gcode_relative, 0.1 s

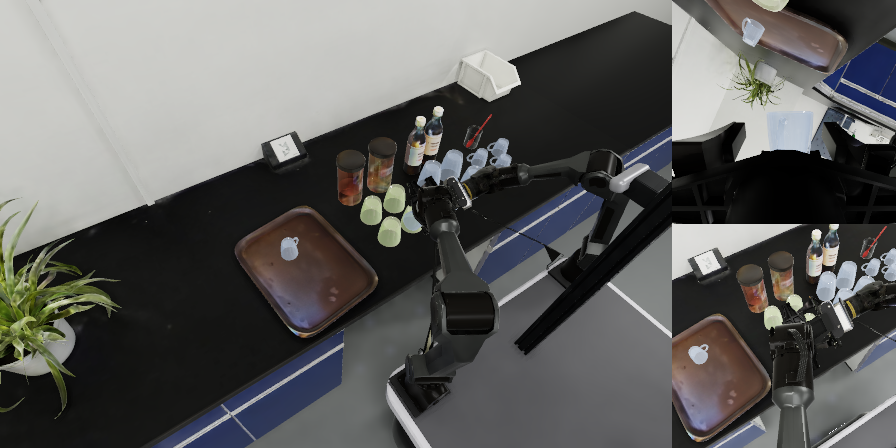R 324 69 202, 17 96 -24, -90 4 -43, 84. L 301 85 233, 39 -37 -85, 90 -6 44, 41. Camera -121 618 1002, 53 -33 -78, -53 -85 0

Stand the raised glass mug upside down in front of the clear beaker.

T1 G91 G1 X0.0 Y0.0 Z0.0 A0.0 B0.0 C0.0 S85.4
T2 G91 G1 X0.2 Y-0.6 Z0.0 A-0.2 B0.1 C0.1 S0.0
